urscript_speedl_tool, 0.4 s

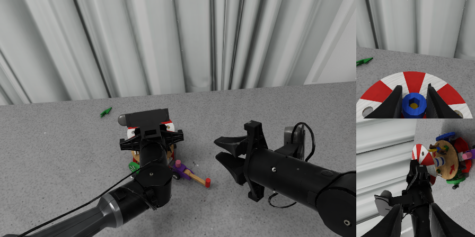R 85 396 273, -60 43 67, 15 89 -43, 27. L -71 494 417, -16 34 93, 98 -2 18, 22. Camera 654, 0 75 66, 100 0 0

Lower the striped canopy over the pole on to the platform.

speedl(in_tool([0.000, 0.000, 0.000, 0.00, 0.00, 0.00]), a=5) # right
rq_move(186) # right
speedl(in_tool([-0.022, 0.001, 0.009, 0.00, 0.00, 0.00]), a=5) # left
rq_move(255) # left
